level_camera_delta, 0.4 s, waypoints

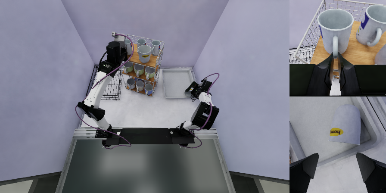R 422 846 531, 4 71 71, 82 38 -43, 91. L -135 489 634, 18 17 97, 98 0 -18, 8. Camera 956, -1 87 50, 100 1 0

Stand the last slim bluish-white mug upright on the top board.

R514505508491508507501 L497476518510500499492
